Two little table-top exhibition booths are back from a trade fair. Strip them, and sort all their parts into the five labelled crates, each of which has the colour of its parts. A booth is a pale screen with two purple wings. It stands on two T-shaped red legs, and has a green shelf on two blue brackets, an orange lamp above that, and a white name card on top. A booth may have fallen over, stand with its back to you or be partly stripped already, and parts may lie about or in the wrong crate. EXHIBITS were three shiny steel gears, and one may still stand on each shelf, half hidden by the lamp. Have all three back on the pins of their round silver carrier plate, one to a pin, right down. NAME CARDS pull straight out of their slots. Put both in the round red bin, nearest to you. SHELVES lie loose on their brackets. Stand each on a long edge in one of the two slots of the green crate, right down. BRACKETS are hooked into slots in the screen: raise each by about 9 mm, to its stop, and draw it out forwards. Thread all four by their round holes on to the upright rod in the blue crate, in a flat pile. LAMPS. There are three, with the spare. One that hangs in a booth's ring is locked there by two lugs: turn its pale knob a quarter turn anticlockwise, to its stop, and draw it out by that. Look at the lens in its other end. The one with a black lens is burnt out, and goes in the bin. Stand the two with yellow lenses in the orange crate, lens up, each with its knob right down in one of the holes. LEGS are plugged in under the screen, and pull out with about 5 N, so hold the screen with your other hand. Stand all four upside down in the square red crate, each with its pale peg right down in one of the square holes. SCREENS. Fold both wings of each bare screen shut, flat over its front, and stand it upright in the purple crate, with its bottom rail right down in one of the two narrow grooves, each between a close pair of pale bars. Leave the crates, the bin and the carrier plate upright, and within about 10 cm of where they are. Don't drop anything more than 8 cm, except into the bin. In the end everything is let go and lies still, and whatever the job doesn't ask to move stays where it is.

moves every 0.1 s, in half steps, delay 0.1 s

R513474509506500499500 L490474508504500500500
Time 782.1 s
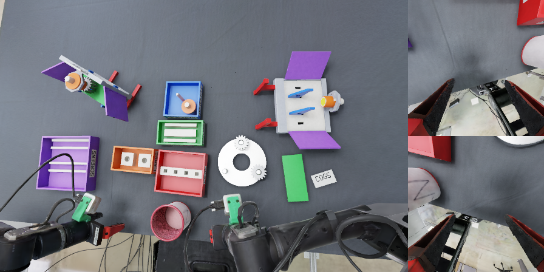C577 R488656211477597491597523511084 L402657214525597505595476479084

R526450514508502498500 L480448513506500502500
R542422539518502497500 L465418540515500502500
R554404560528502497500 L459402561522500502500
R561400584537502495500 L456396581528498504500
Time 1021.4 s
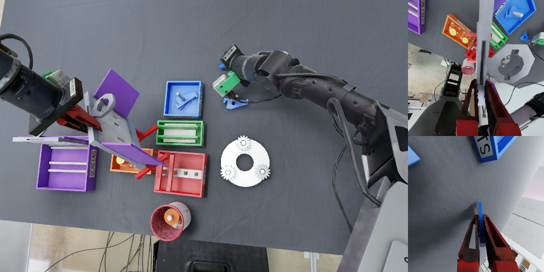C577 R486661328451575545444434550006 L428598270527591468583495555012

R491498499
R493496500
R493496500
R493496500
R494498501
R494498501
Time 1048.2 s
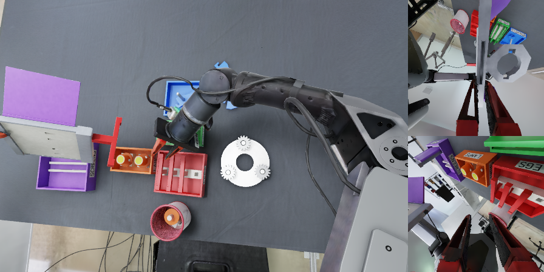C577 R447629259423540450559574468029 L397581269579561488485537592012

R492468531486528570500 L466514505485482498490
R488470526486526567500 L485504502496492500490
R485468524485524569500 L494498501
R483466523485524571500
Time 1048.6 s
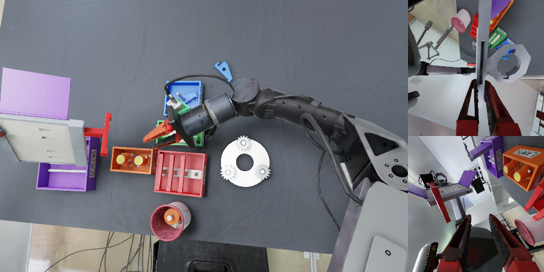C577 R446618267407484467500590456029 L393584270580559491478543588012

R474464519485522571500
R469462516486520574500
R461464506490514557500
R451468495491506537500
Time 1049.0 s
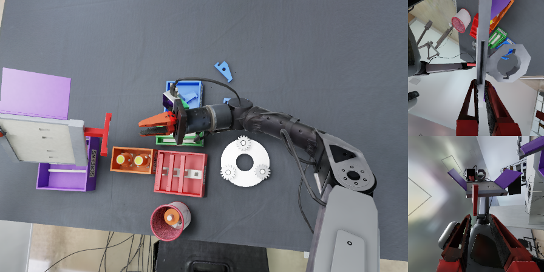C577 R441610271420443482456576453029 L392584270580559491478543587012

R467478493495502518500
R485492498
R496500500
hold
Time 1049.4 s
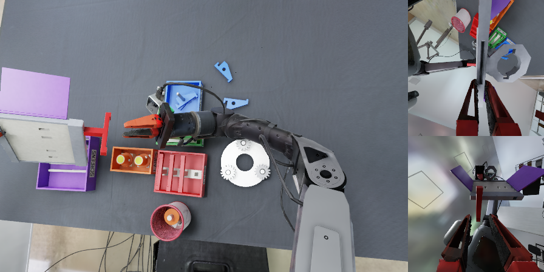C577 R438607270424438483452573452029 L392583270580559491478543587012

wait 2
R486486500503500499500
R471472498504500500500
R459462493
R453456489
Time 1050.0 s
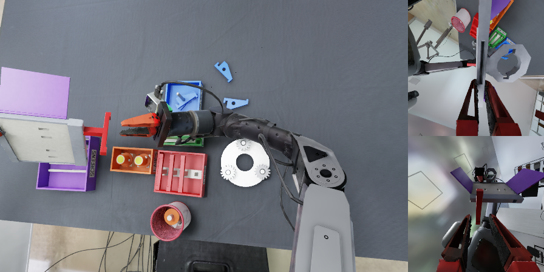C577 R435605270423439484451574454029 L392583270580559491478543587012

R461464487
R471472489
R483484494
R490490496
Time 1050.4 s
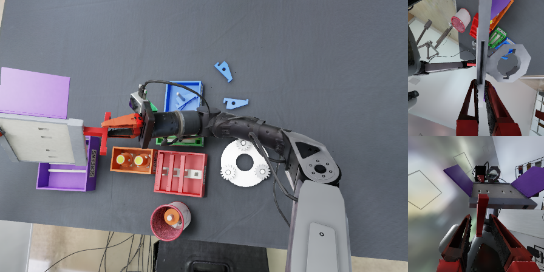C577 R429600269423438483451574453029 L392583270580559491478543587012

R495494497502500501470
R497494498502500501470
R497494498500500500484
R498496496500500500489
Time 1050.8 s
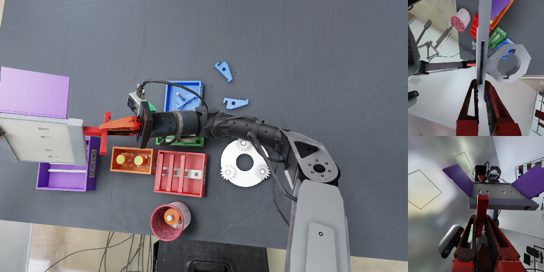C577 R429600269423438483451574454012 L392583270580559491478543587012

R498496496502500501489
R499496497502500501489
hold
hold
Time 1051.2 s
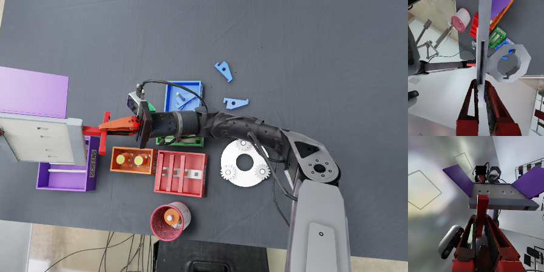C577 R429600269423438483451574454012 L392583270580559492477543587012

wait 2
R508506498
R517514499
R522518500
R525520502
R523518501
R524518499
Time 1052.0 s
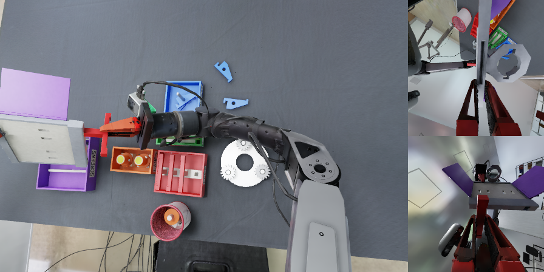C577 R430600268424438482451574454012 L393583269580559490479544587012

R525518502
R527520503 L498498503
R528520501 L498498503
R529520499498500499490 L496498502
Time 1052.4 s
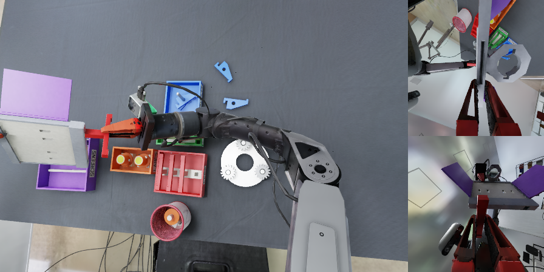C577 R430600267424438481451574454012 L393583269580559490479544587012

R528520501 L495498504
R527520503 L495498504
R527518503 L495498504
R527518503 L495498504
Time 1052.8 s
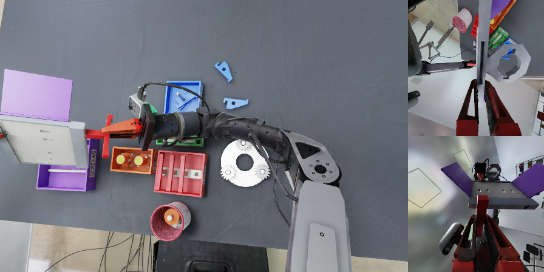C577 R430600267424438481451574453012 L394583269580559489479544587012

R527518503 L495498504
R527520503 L495498504
R527520503 L495498504
R527518503 L495498504
R533522504 L495498504
R539528506500504500490 L495498504
R536526504 L494498506
R530524505500504500490 L492496505
R532520506 L492496505
R533518507 L491496506
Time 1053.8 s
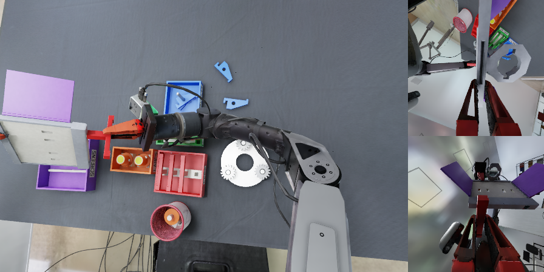C577 R431601267425437480451574453012 L394584269580559489480544587012

R533520507 L491496506
R533520507 L491496506
R533520507 L492496505
R533520507 L492496505
R533520507 L491496506
R533520507 L492496505
R533518507 L491496506
R533520507 L491496506
R532520506 L491496504
R533520507 L490496505
R538522508501502498490 L491496506
R541526510 L491496506
R540526509 L490496505
R533526507502504501490 L488494504
R535526505 L488494504
R535526505497504501490 L488494504
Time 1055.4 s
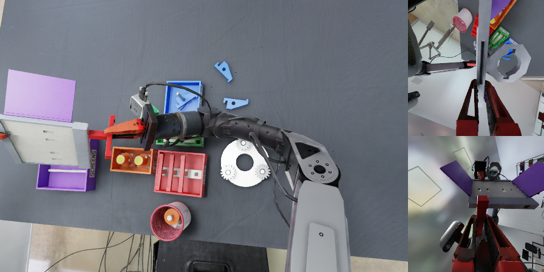C577 R431601267425437479451574454012 L395584269580559489480544588012

R536524506 L488494504
R535522508499504497490 L486494503
R535522508 L488494504
R535522508 L488494504
R533520507 L488494504
R533520507 L487494506
R528518508 L488494504
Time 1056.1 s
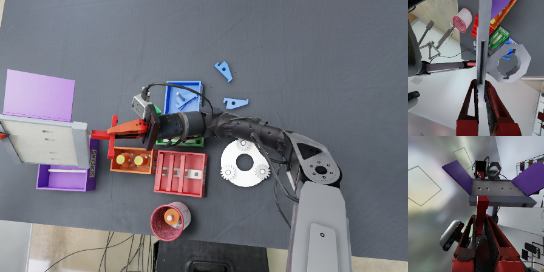C577 R435603267425437480450574455012 L393583270580559491478543587012

R506510506
R496502502 L509500494
R494500498 L508500495
R494500498 L505500496
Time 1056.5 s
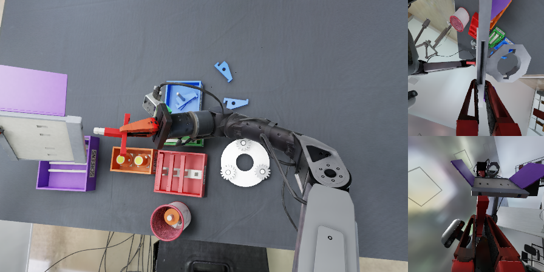C577 R437604268424438481450574455012 L392583271580559493477543587012

R494498498 L505500496
R496500500 L504500498
hold
hold
hold
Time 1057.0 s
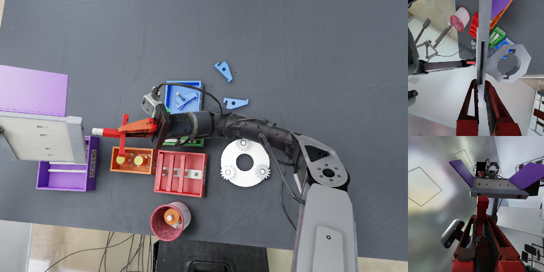C577 R436605268423439481452575454012 L392583270579560491479542588012

hold
R513506494501496487490 L501500506509516508490
R526512488506494473490 L502500511519530519490
R544512483511492450490 L506520525530544531490
R554510487515490431490 L505538529536554537490
R560504488519490429490 L505560529536558540490
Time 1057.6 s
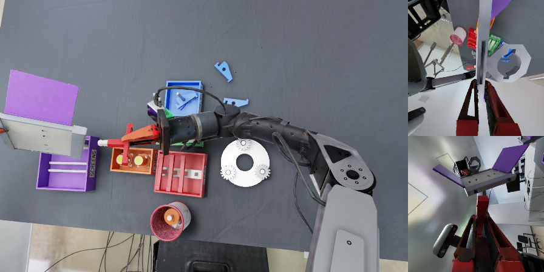C577 R439609262410466471483587453012 L391588273563576483498524597012

R558500492521490430490 L508570529536560540490
R551500490519490436490 L507580526535560541490
R546498491520490442490 L507586523535560541490
R544504487519488441490 L505594522534560540490
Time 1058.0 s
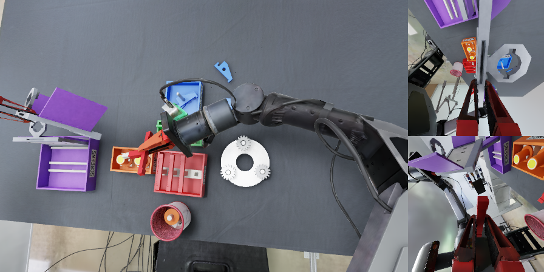C577 R448613258409515461530587461012 L391602280531594487535502594012

R542508486520486439490 L505600522534562540490
R541518481520484435490 L505614522532558539490
R538524477520482432490 L507626519530556538490
R538540474519480429490 L506612509520538525490
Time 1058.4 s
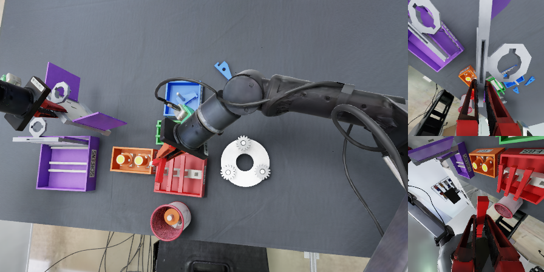C577 R457620254432559457572564473012 L391623286500600505570496571012

R533556474517478428490 L508592498509520513490
R524574473514478438490 L501552498503508507490
R515588472510482447490 L497518501
R506580475504488467490 L498502503
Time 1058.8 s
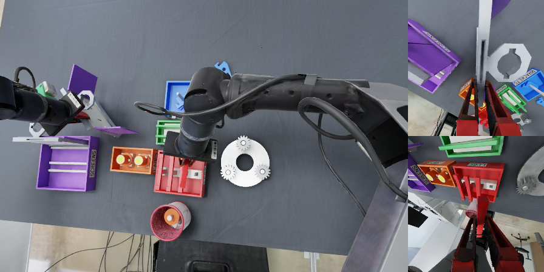C577 R465636250475588460597523488012 L392635284495600508576499564012

R498566477498490485490 L497500505
R498550489498496492490 L497500505
R499540494 L497500505
R499528494
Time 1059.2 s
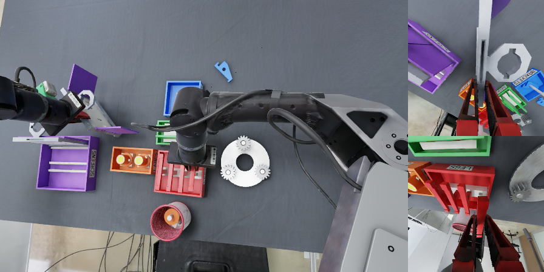C577 R465644249480589459598517491012 L392635285495600508576499564012

R502522497
R501516498
R501512498
R501506498
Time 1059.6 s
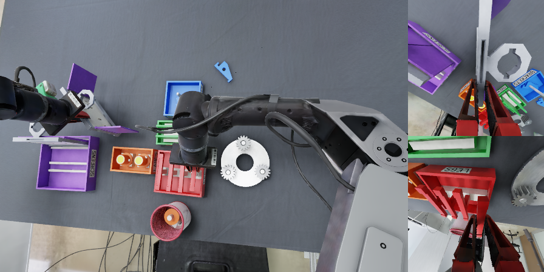C577 R465648248480589459598517490012 L392635285495599509577498564012

hold
hold
hold
R501500506504500500490
R502498508507502500490
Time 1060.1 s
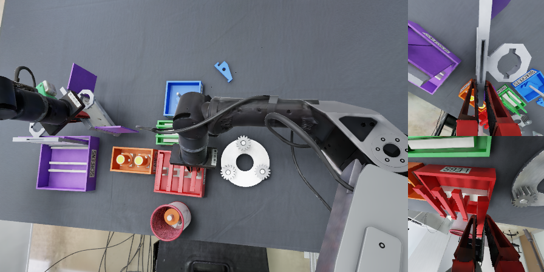C577 R465648249481589460598517491012 L392635285495599509577498564012

R501496506506502499490
R500500500
R500504500
R499508497
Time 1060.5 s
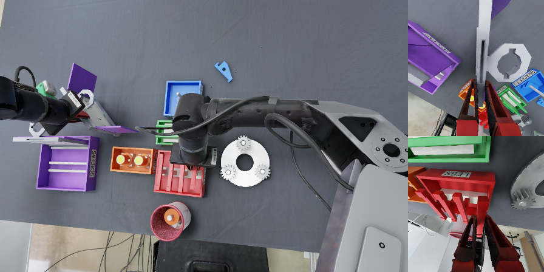C577 R465649250481591462598517490012 L392635285495599509577498564012

R499506497
R499504497
R499504497
R502502501
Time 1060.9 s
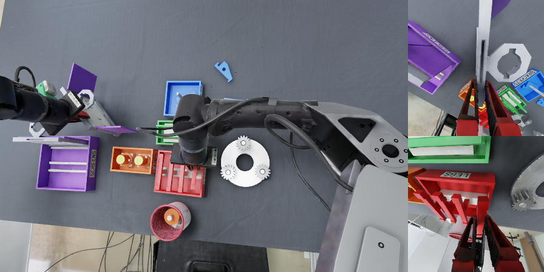C577 R465649249481591462598517490012 L392635285495599509577498564012

R505500503
R508498505
R509498508
R509500508
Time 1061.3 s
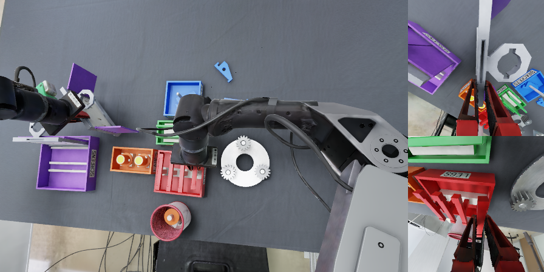C577 R465649249481590462598517491012 L392635285495599509577498564012

R511502509
R510502506
R507502504501502498490
R504504500503502495490
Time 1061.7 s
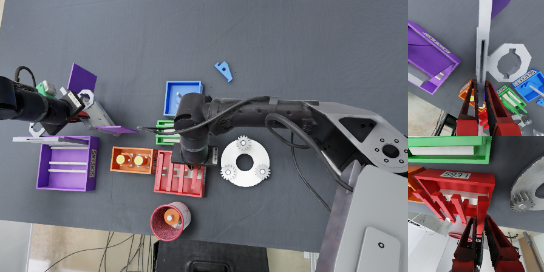C577 R466649250481590461598517492012 L392635285495599509577498564012

R501504498506500494490
R501506498507498493490
R501506498505500496490
R501506498507500493490
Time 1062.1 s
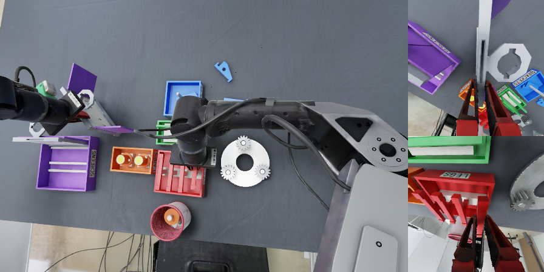C577 R465649249483592464599515492012 L392635285495599509577498564012

R498508496508500491490
R499508497510498488490
R498510496510500488490
R498510496507500493490
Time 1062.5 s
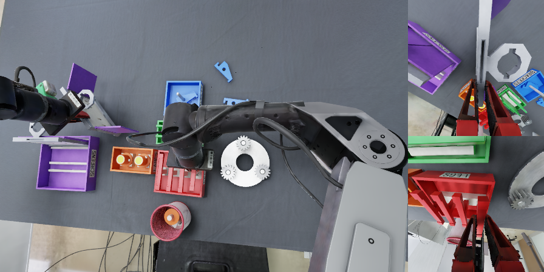C577 R464649249490595469599508492012 L392635285495599509577498564012

R496512495506500494490
R496514495508500491490
R498516496509500489490
R500500500500500500490
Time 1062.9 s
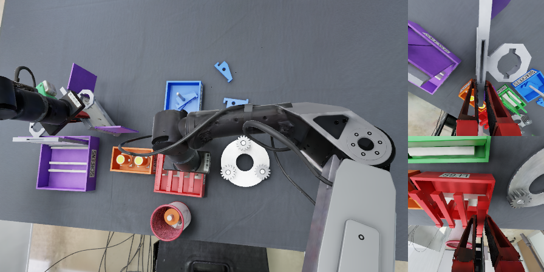C577 R463649248496596473600503493012 L392635285495599509577498564012

R500500500500500500490
hold
hold
R504502500
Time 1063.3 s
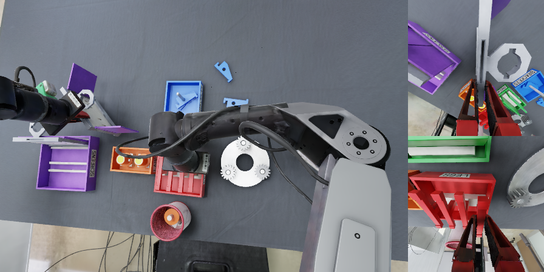C577 R463649248495596473600503493012 L392635285495599509577498564012

R507490504499502502490
R508478505497502505490
R508482505490502512490
R510490506487504520490
R510498506491506511490
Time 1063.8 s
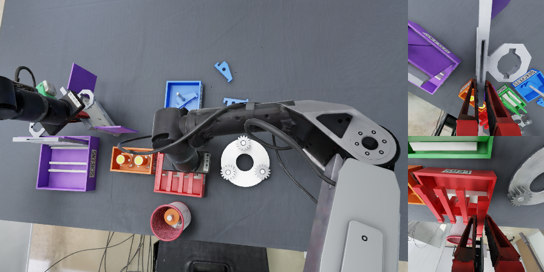C577 R463647247488594467599511494012 L392635285495599509577498564012

R512500508496506502490
R503498502
R500496500
R498496499
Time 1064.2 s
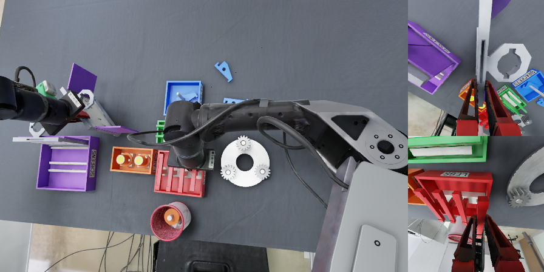C577 R465648249487593467599511491012 L392635285495599509577498564012

R497496498
hold
hold
hold
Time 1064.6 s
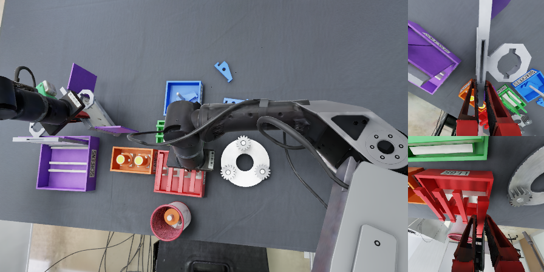C577 R465647248486593466599511491012 L392635285495599509577498564012

hold
R498502499497498501490
R495504497494498501490
R495508497494498501490
R497506498
R495508497
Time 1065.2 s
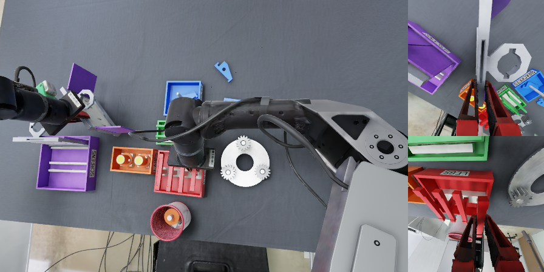C577 R465648249486592464599512492012 L392635285495599509577498564012

R497510498
R497510498
R498508499
R498506499
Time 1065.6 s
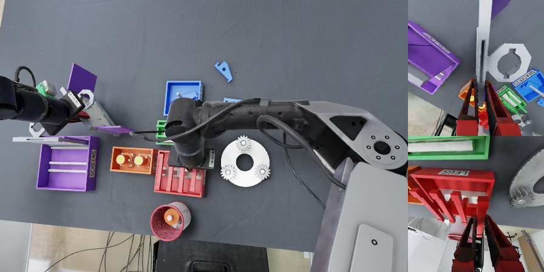C577 R465649248486592463599512492012 L392635285495599509577498564012

R501504503
R504502505
R506502506
R507500507
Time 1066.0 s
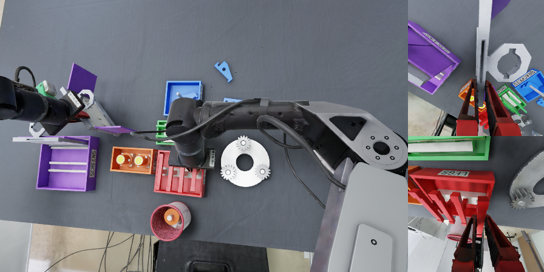C577 R465649249486592463599512492012 L392635285495599509577498564012

R509502508
R509502508
R507502507
R505504503502502497490
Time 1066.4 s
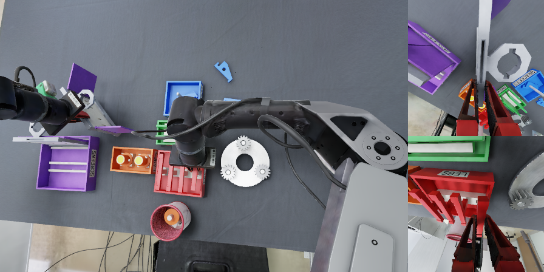C577 R465649249486592462599513493012 L392635285495599509577498564012

R502506501503502495490
R499508497503500495490
R499510497506500494490
R499510497508500491490
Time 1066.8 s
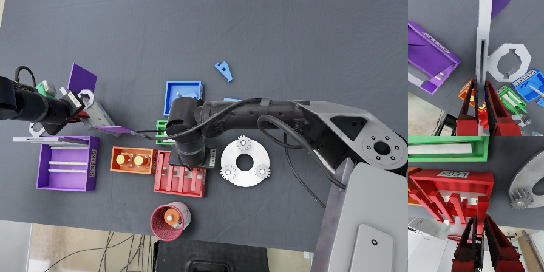C577 R465649249487592464599511491012 L392635285495599509577498564012

R499512497509498489490
R498512496509498489490
R498512496507500493490
R495514497507500493490
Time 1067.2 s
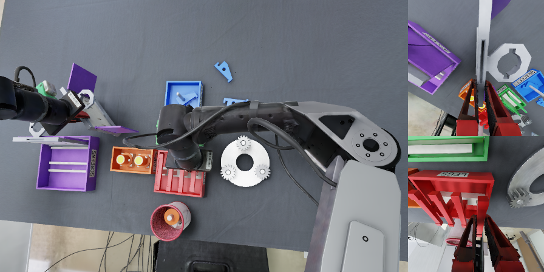C577 R464649248493595469600505492012 L392635285495599509577498564012

R495518497508500491490
R498520496509498489490
R500500500500500500490
R500500500500500500490
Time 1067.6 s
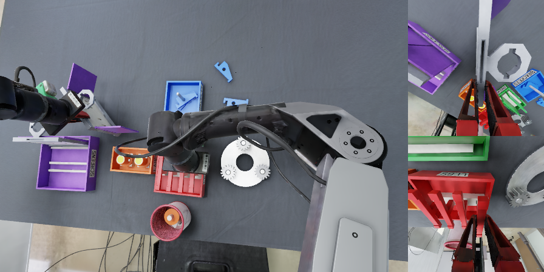C577 R464649248497596472600501494012 L392635285495599509577498564012

hold
hold
R504502500
R507494504506500499490
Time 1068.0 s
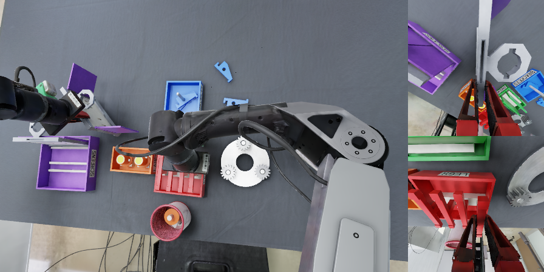C577 R464649248496596471600502493012 L392635285495599509577498564012

R507484504509502501490
R507488497512502508490
R507494493515500510490
R506500490517500511490
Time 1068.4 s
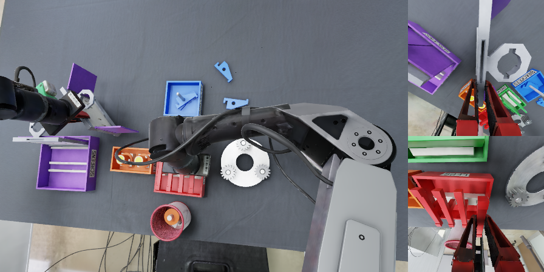C577 R464648248493598479600505493012 L392635285495599509577498564012

R505500489516502512490
R506500487515502514490
R508500488514500511490
R506502490507500507490
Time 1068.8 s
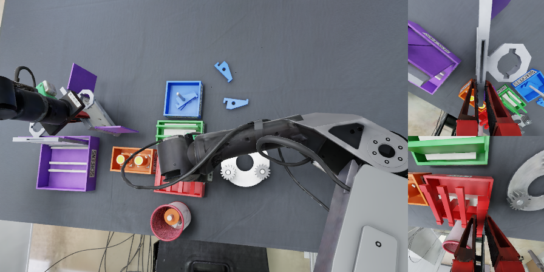C577 R465648246485599492599514494012 L392635285495599509577498564012

R504502493
hold
hold
R498498496
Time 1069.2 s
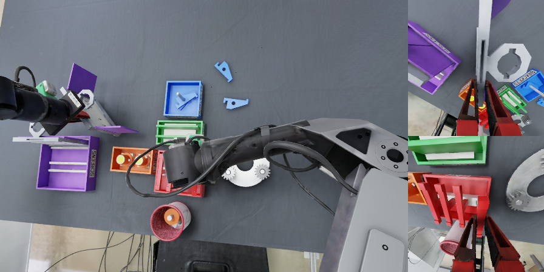C577 R466648246484598492599516494012 L392635285495599509577498564012

R497498498
hold
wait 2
R497502498
R495504497497502501490
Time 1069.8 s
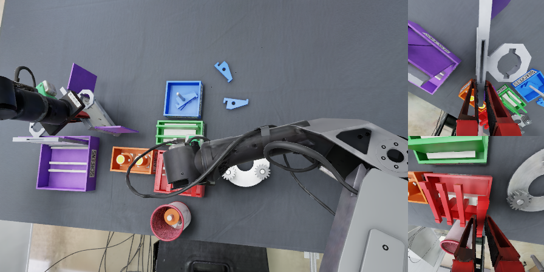C577 R465648246484598492599516494012 L392635285495599509577498564012

R493504496
R497508498
R498510499
R500508500
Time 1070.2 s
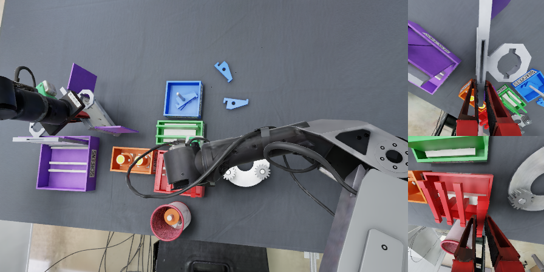C577 R465649245483598491598516493012 L392635285495599509577498564012

R500506500
R499506502
R501504498
R505502496
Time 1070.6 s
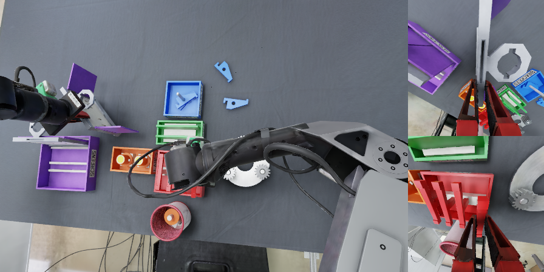C577 R465650244483598491598516493012 L392635285495599509577498564012

R506502494
R507502497
R506502494
R507504493
